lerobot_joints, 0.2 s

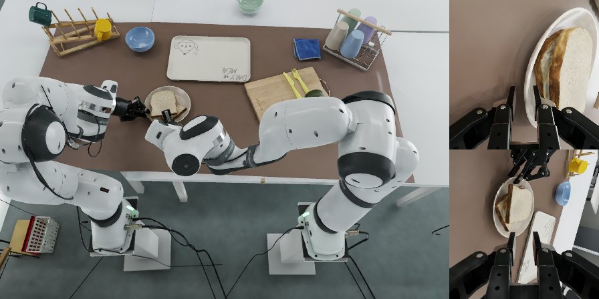R joints 46 1 29 -125 -73 137 16, 257 177 197, 73 31 -61, 56 24 79, 24. L joints -18 -15 12 -163 -73 146 37, 394 315 25, 27 -59 -76, 32 -69 65, 24. Camera -289 -27 1125, 43 1 -90, 3 -100 1
{"right_j1.pos": 46.3, "right_j2.pos": 1.1, "right_j3.pos": 28.8, "right_j4.pos": -125.0, "right_j5.pos": -72.9, "right_j6.pos": 137.0, "right_j7.pos": 15.8, "right_grip.pos": 27, "left_j1.pos": -17.8, "left_j2.pos": -15.0, "left_j3.pos": 12.2, "left_j4.pos": -162.6, "left_j5.pos": -73.4, "left_j6.pos": 145.7, "left_j7.pos": 37.3, "left_grip.pos": 27}

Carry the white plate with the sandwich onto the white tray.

{"right_j1.pos": 46.3, "right_j2.pos": 0.6, "right_j3.pos": 28.8, "right_j4.pos": -125.4, "right_j5.pos": -72.4, "right_j6.pos": 137.2, "right_j7.pos": 15.6, "right_grip.pos": 27, "left_j1.pos": -17.8, "left_j2.pos": -15.0, "left_j3.pos": 12.2, "left_j4.pos": -162.6, "left_j5.pos": -73.4, "left_j6.pos": 145.7, "left_j7.pos": 37.3, "left_grip.pos": 27}
